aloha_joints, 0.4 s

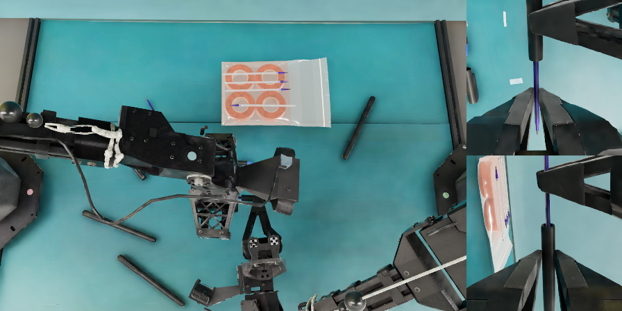R joints 31 46 -2 -73 106 45, -32 -30 104, 99 11 1, -1 1 100, 9. L joints -2 15 5 0 63 1, -20 23 111, 0 -12 -99, -100 6 0, 2. Camera -167 7 801, 30 0 -95, 1 -100 0
[-0.039, 0.264, 0.087, -0.005, 1.095, 0.024, 0.03, 0.534, 0.798, -0.039, -1.280, 1.858, 0.790, 0.14]

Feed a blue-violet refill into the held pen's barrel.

[-0.040, 0.328, -0.011, -0.005, 1.150, 0.024, 0.00, 0.534, 0.798, -0.039, -1.279, 1.858, 0.790, 0.00]
